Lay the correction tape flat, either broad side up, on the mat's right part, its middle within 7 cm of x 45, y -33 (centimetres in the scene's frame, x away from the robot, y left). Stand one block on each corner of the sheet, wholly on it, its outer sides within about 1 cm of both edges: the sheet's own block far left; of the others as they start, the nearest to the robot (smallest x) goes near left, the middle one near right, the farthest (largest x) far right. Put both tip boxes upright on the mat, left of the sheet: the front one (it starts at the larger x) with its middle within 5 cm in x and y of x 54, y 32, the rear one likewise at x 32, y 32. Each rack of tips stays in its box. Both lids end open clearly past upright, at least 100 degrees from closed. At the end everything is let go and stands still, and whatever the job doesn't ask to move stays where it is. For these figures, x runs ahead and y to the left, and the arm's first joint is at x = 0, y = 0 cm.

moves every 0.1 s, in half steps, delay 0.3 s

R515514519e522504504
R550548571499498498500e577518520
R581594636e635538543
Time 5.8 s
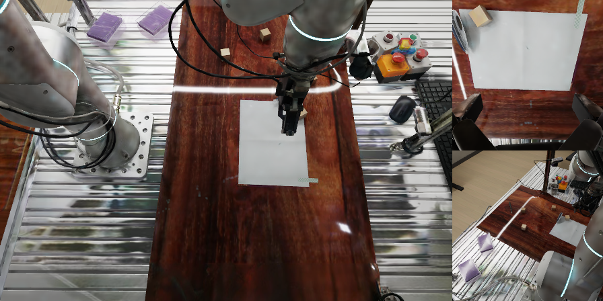C567 R537663346498600500499500600098e433513339

R580632686501492502500e667560569
R556642688502490504500e656570579
R525612639500490504500e608558565
R505560568499494503500e553532535
R502520520
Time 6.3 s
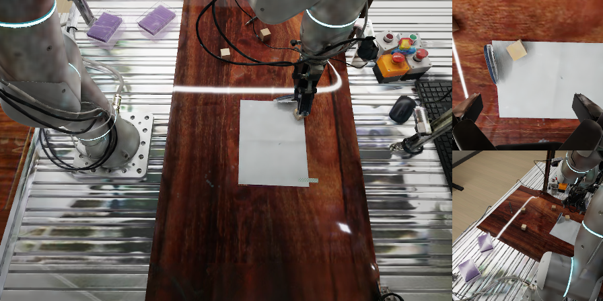C567 R554683375501600500499500600098e454519346

hold
hold
hold
R500512500500500500460
R500522500500500500460
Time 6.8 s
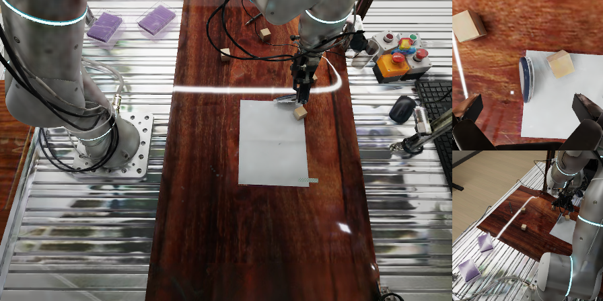C567 R555690384500600500496500600098e465525352

R496530497499500503460
R494534497499500503463
R499532498500500500481
R496532497500500500487
R493522495499500503460
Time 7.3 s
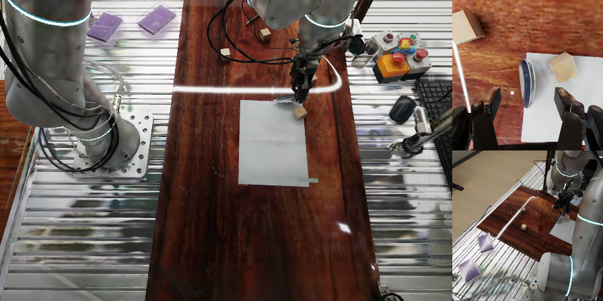C567 R555694384500600500496500600061e467526353

R493512495499500503460
R499502498500500500460
R500500500500500500473
R499500498500500500486
R499500498500500500486
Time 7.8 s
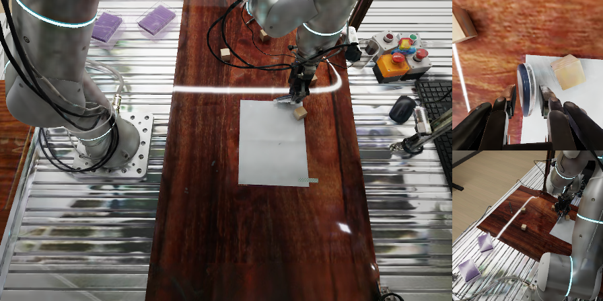C567 R555698384500600500496500600021e470528354

R499488498500500500486
R499476498
R500462496
R501454493
R498448476
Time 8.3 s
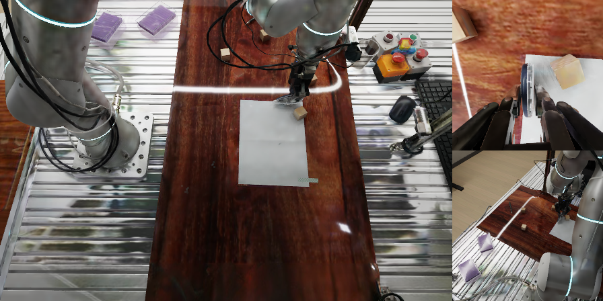C567 R555698383500600500496500600015e469528354

R495446462
R491446450
R490446448
R495464469
R499484489
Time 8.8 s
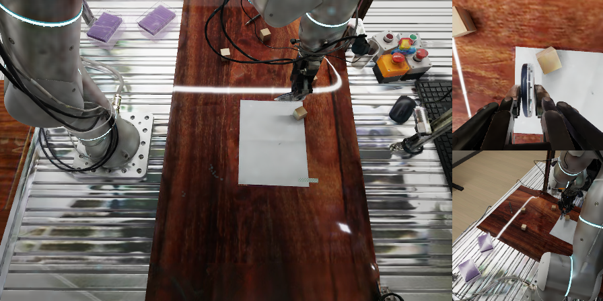C567 R554687378500600500496500600015e462523350

R496498500
R494500501
hold
hold
hold
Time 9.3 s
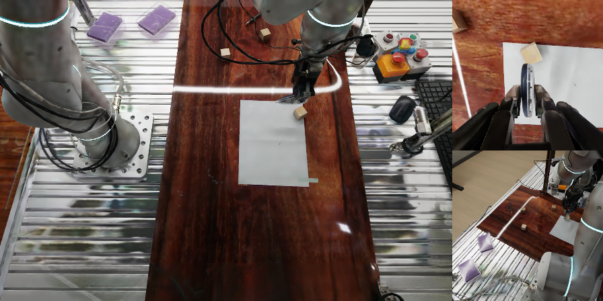C567 R553682373500600500497500600015e457521347

hold
R499506482496502502490e504502500
R495522432487510505490e516508496
R489542363472520511490e534518491
R475558295459530517490e550528482
R459564247451536519490e562536476
R446556220447538520490e566542467
R431542208442538518490e568546461
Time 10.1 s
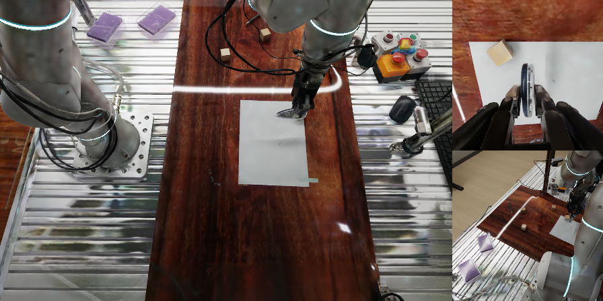C567 R550687351493598483507517598015e462523345

R421528215441536516490e565550456
R418514244444530514490e559548454
R422504285452526512490e550546457
R439498337462518509490e537536464
R464498399475510504490e523524476
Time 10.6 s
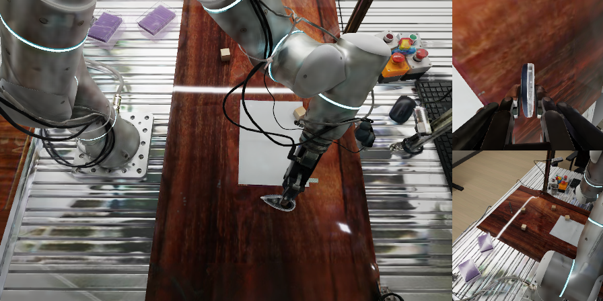C567 R538694291473580446527560576015e474531338

R484502458492504502490e510512490
R494502489
hold
hold
hold
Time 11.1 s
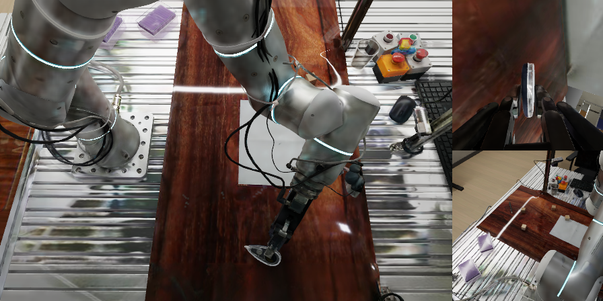C567 R528693263463565433530576557015e480537331

hold
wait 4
R502510499
R502522499
R500530500
R499532498
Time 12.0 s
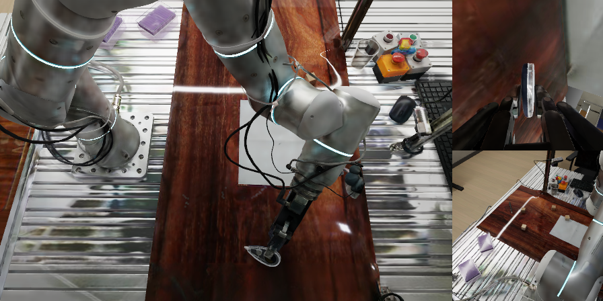C567 R528693262463565433531576557015e481538331

R499524498
R499516498
R502508499497500499514
R502502499497500499511
R503500501500500500521
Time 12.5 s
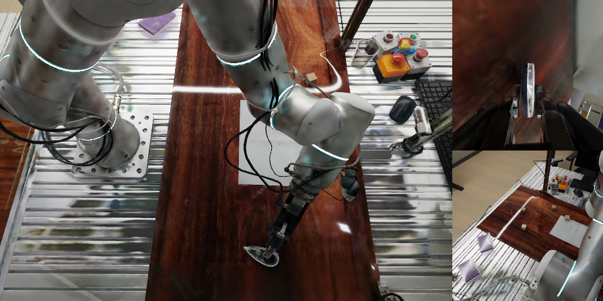C567 R527699262463565433530576557015e484541331

R503500501500500500513
R505498504500500500514
R504494507500500500507
R509488516500500500512
R514482522500498500507
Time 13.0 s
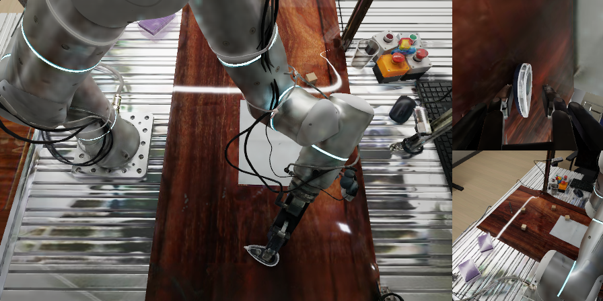C567 R527699262463564433531577556035e484541331

R524470535500498500515
R527460542502498499509
R532440546501498497508
R527424547
R526416547
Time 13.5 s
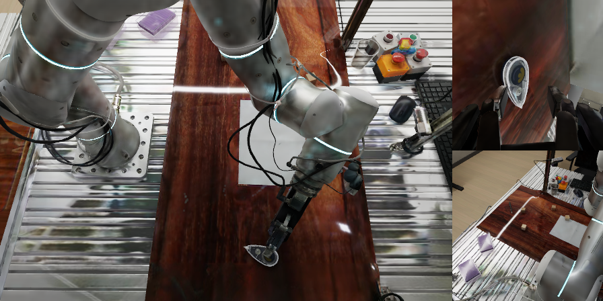C567 R528695265462564433530577556052e482539333

R526414547
R526414547
R526416547
R523448533
R517478518
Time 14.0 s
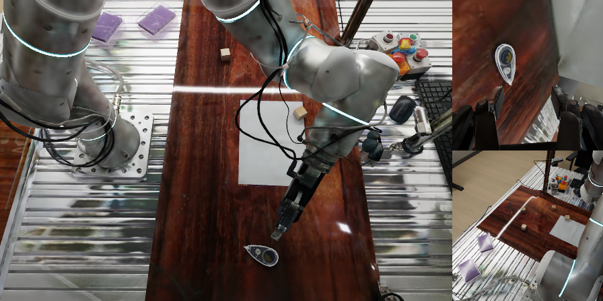C567 R531677274461563433530577556057e475532337

R503498505
hold
hold
hold
hold
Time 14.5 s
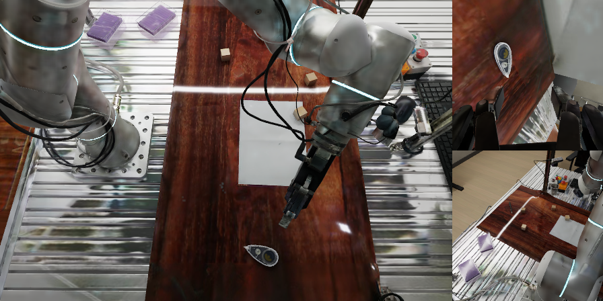C567 R534668279463564433531577556057e471529338

hold
R505510513505496502500e499500498
R517532541516488505500e501502493
R534562579531476506500e502504487
R547586620544464506500e503506480
R552594659554454507500e505506475
R551592691558448507500e504508470
R553578712560446502500e507510467
R551558725560444497500e506510465
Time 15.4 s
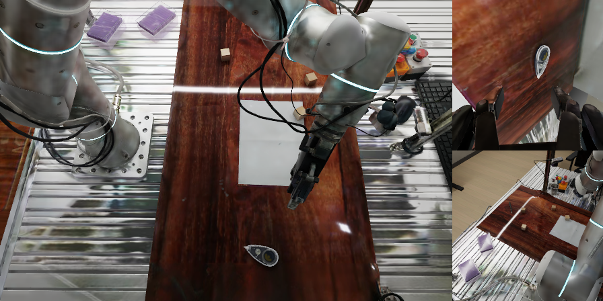C567 R542681297473578444513561578057e471529336

R544532720556446495500e504510466
R535510704551452493500e503510469
R531494674543460491500e503508471
R522486634534470491500e501506477
R512488580519484494500e500504484
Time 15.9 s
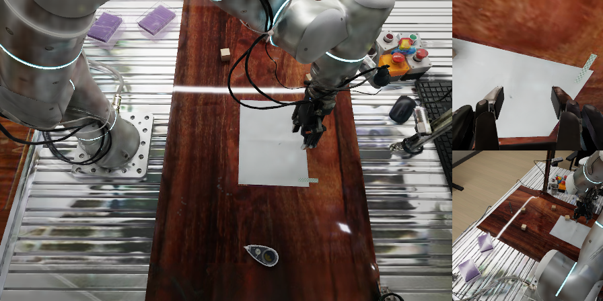C567 R556695348493598481468516593057e472531329

R502496533508496498500e501502493
R500500509
hold
hold
hold
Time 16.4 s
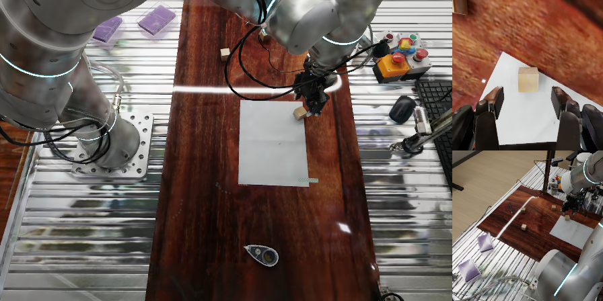C567 R560693371500600500452500588057e472532325

R499512498
R501522497
R497532495
R497534495
R495532496
R498530496
R498522496
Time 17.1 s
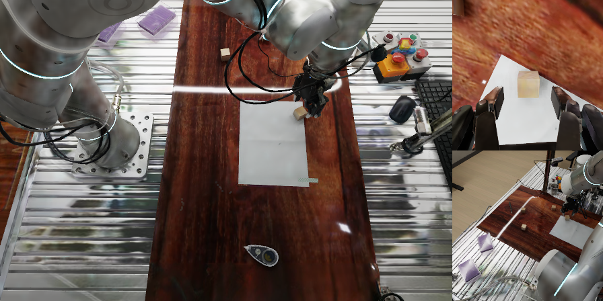C567 R561696372500600500452500588057e474534325

R496520497498500501492
R499520498500500500492
R499518498500500500492
R497510495498500501460
R498504496498500501460
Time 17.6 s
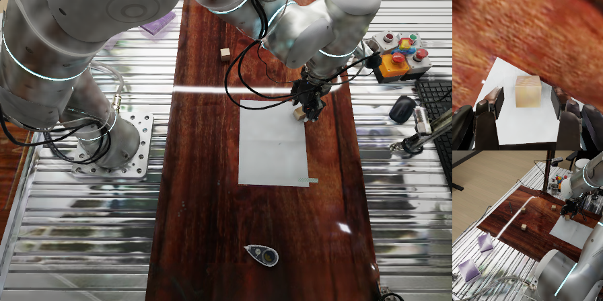C567 R561702372500600500452500588053e477536325

R500500500500500500460
R502500499500500500468
R502488499500500500471
R502476499500500500471
R504464516499500498471
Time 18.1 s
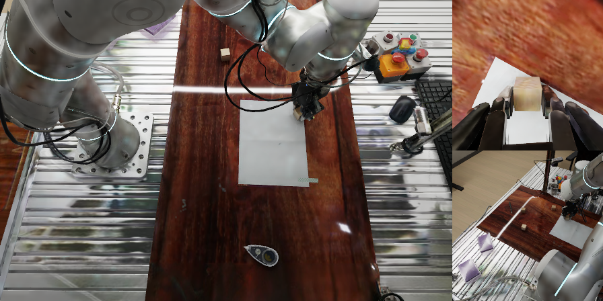C567 R560703371500600500452500588030e477536325

R505456531
R505470529
R505484518
R502496504
hold
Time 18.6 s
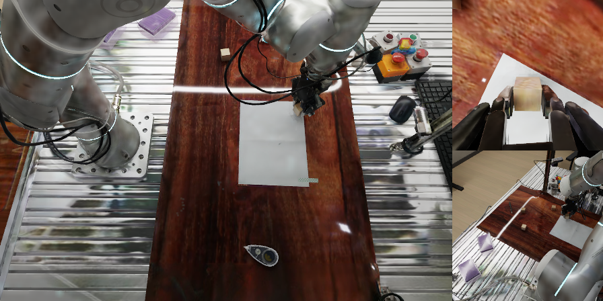C567 R559698373499600500452500587030e475534326

R499500503500510500490e499496512
R494506510498534501490e500492541
R495508516498556501490e498486572
R500502521497564499490e494482590
R510494518496560497490e488482586
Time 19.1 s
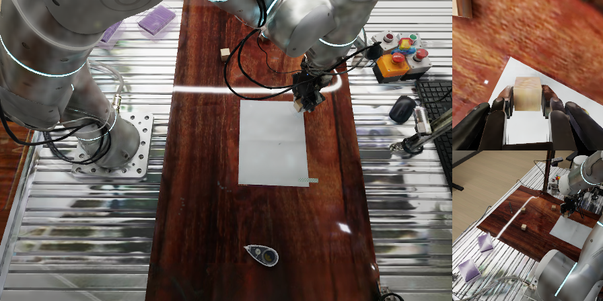C567 R559697375499600500458499591030e474533328

R515488510495540496490e488488561
R513490500498516496490e493494529
R509494495
R506498494
hold
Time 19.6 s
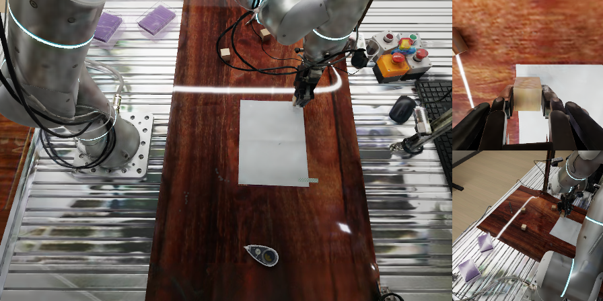C567 R558698381499600501503500600030e473531343

hold
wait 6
R500510500
R500522500
R496530497
R493532495
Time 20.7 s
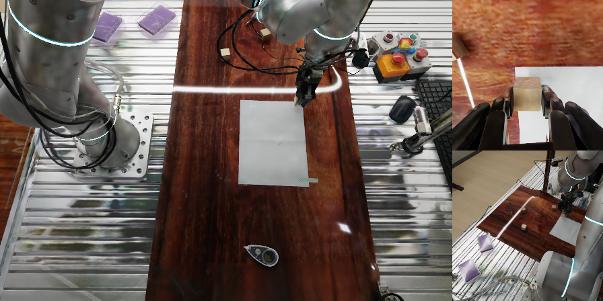C567 R560697380500600501504499600030e473530344

R494526497
R494520497
R495512498498500501517
R495506498498500501517
R497504499498500501527
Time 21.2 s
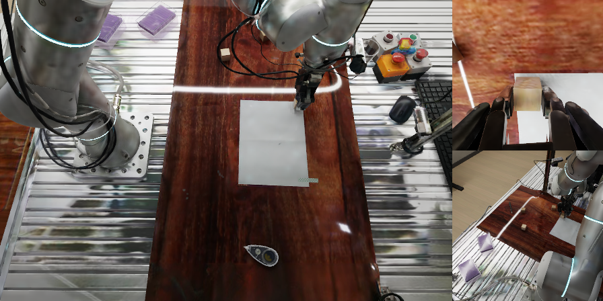C567 R560702380500600501504499600030e476533345

R496502497498500501520
R497490499500500500510
R499478498
R501468502
R503466505
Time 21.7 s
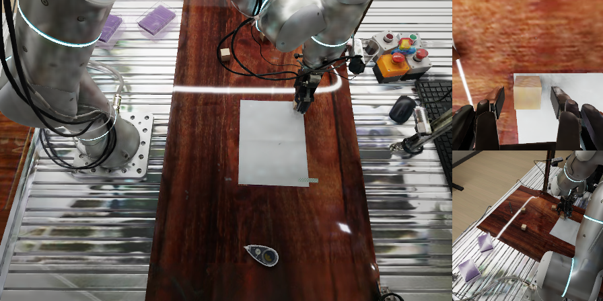C567 R559703380500600500504500600056e476533346

R512458523
R520454537
R520468532
R511484521
R498498505
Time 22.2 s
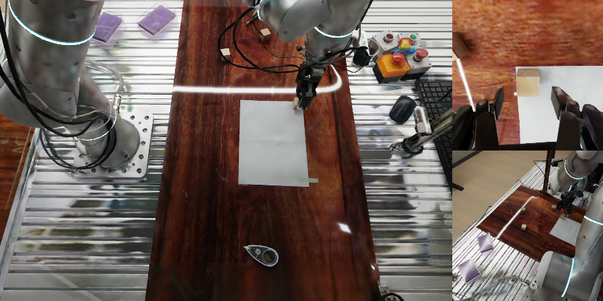C567 R560696381499600500504500600057e473530345

R496500502
hold
hold
hold
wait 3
R516502521499488494500e507504508
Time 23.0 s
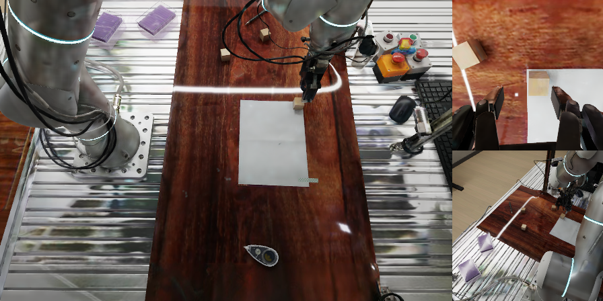C567 R562693384500600500504500600057e472530346

R551504573501458481500e517514523
R566506626503434471500e526522536
R539510618504444478500e525522534
R505516559501474493500e514512517
R495514507
R500506496
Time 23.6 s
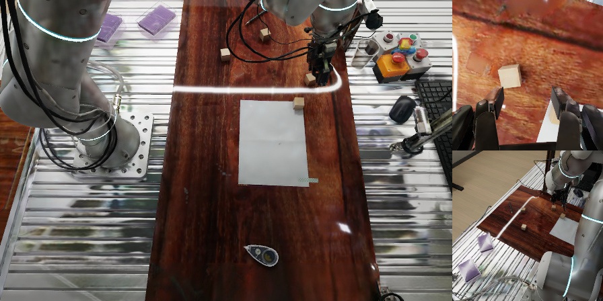C567 R573691401515599504474500597057e475532349

R503502496
hold
R501502497
R501502497
R501502497
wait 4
R501512497
R501522497
R498530496
R497532499
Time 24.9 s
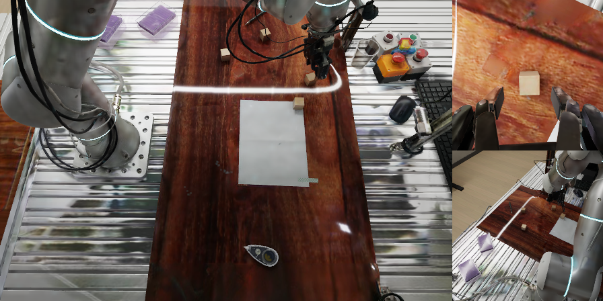C567 R573693405516599505467500595057e476533351

R498532501
R497532499
R496530500500498500492
R496528500500498500492
R495518498500500500460
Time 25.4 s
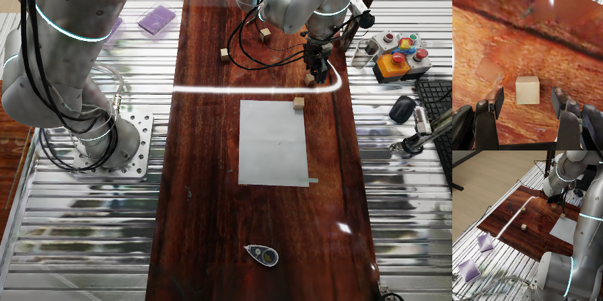C567 R573699405516599505468500595057e479536352

R496508500498500501460
R498500501498500501460
R500498504500500500469
R500486504502500499471
R500474504500500500471
